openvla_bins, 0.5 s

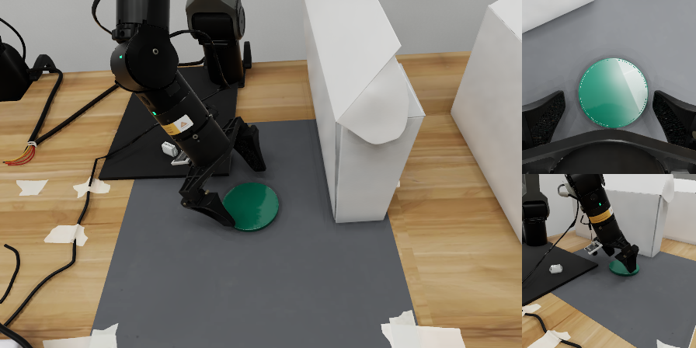R -29 24 522, 49 68 54, -41 73 -55, 99. Camera 446, -8 -63 -77

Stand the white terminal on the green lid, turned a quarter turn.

116 117 129 93 76 95 229
